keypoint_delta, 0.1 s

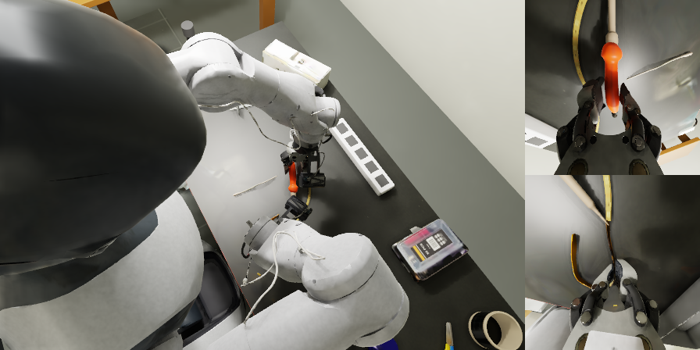R 61 958 198, 17 96 22, 78 0 -63, 3. L 89 924 408, -17 96 -20, -97 -20 -11, 24. Camera 970, 0 92 39, 100 0 0

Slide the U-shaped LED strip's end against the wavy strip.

R500500500503500497496500503 L500500500524505503476495497
